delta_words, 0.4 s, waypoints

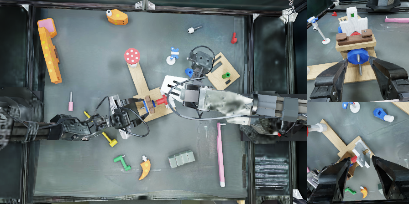R 117 683 76, -11 97 21, 93 18 -32, 44. L 11 774 23, 87 36 33, 32 10 -94, 43. Camera 846, 6 100 5, 100 -6 0

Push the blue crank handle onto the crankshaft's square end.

R right 36 down 26 away 34 tipaway 3 ccw 26 tipright 5 open 1 L right 0 tipaway 0 close 43
